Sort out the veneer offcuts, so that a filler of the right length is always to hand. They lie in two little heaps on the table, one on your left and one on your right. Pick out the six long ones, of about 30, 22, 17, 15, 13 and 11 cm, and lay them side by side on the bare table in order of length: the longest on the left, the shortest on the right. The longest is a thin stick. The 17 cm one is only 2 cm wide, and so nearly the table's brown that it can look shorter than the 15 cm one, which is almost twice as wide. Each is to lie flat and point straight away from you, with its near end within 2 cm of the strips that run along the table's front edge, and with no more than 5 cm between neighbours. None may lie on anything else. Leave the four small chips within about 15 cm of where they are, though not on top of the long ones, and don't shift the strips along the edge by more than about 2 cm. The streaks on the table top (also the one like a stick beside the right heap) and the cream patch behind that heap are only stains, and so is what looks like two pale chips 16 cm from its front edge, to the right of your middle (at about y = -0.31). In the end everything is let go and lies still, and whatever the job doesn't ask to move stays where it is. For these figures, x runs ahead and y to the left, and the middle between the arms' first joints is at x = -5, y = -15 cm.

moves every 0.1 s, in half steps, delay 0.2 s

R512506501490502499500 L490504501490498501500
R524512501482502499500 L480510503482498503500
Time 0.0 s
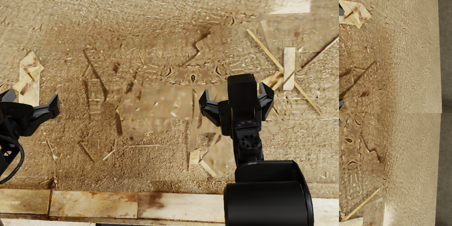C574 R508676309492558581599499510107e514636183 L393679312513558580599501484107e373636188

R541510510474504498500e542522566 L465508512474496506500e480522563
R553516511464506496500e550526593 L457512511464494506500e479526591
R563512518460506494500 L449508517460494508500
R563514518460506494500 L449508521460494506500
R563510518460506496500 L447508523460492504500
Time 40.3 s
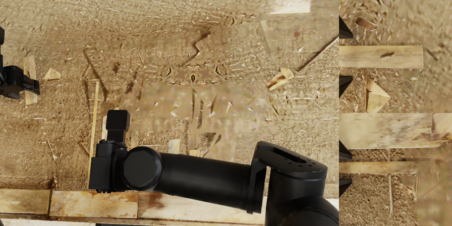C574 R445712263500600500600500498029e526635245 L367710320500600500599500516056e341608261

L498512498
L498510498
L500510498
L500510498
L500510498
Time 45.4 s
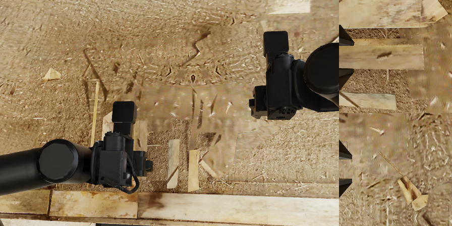C574 R528696296500600500600500498029e568597242 L451706265500600501600500498034e368636248

L506524496
L506506494
L504502496500502498514
L504502496500502498513e499492516
L502500496500500500510e501492516
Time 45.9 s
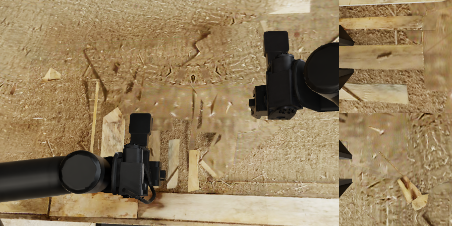C574 R528696296500600500600500498029e568597242 L456713261500600500600500497035e374637249

hold
hold
hold
hold
hold
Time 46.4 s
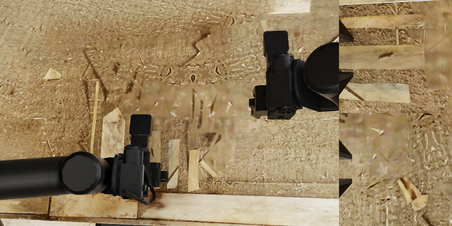C574 R528696296500600500600500498029e568597242 L456713261500600500600500496046e374637250

hold
hold
L488474503
L478450505
L435444520
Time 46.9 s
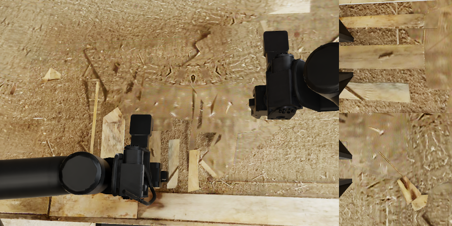C574 R528696296500600500600500498029e568597242 L456711260500600500600500496046e371635251

L399446528
L370462538
L366474538e384426499
L360480538e389418490
L360478536
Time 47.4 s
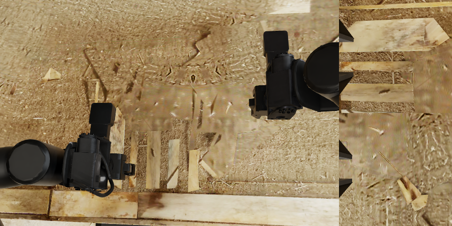C574 R528696296500600500600500498029e568597242 L432700266501600500600499496046e351624250

L366480536
L372480536
L403484528
L433488522
L469494510
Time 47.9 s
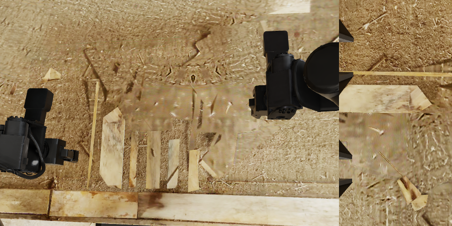C574 R528696296500600500600500498029e568597242 L403696273501600500600499496046e331607246

L486498507
L496500502
hold
L496500502
L496500502
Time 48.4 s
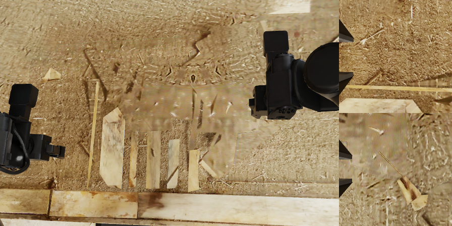C574 R528696296500600500600500498029e568597242 L397695275501600500600499496046e327602244

hold
hold
hold
hold
hold
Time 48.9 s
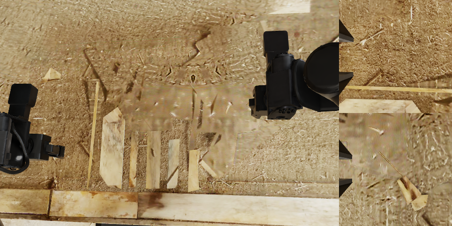C574 R528696296500600500600500498029e568597242 L397695275500600500600500496046e327602244

hold
hold
hold
hold
hold
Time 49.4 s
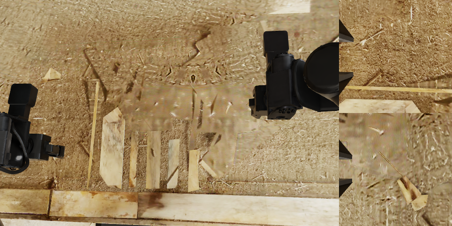C574 R528696296500600500600500498029e568597242 L397695275500600500600500496046e327602244

done
